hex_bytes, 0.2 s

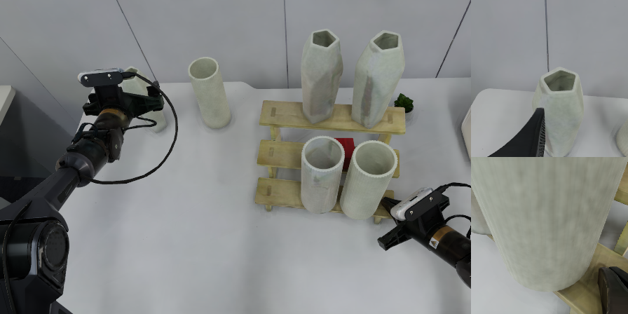R 215 796 323, -45 49 75, 85 -2 53, 0. L -318 612 550, -1 40 92, 100 0 2, 98. Camera 862, -12 86 50, 99 14 0

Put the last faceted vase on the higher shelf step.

800800800806808809FFF8217BB84381D7FD7E0005
